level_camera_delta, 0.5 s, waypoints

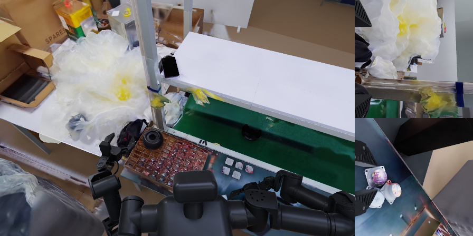R 280 1247 296, -57 79 -22, -40 -4 91, 42. L -323 1049 625, 21 26 94, 97 3 -23, 108. Camera 1299, -2 82 57, 100 2 0

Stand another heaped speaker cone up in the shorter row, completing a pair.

R488515493500500501499
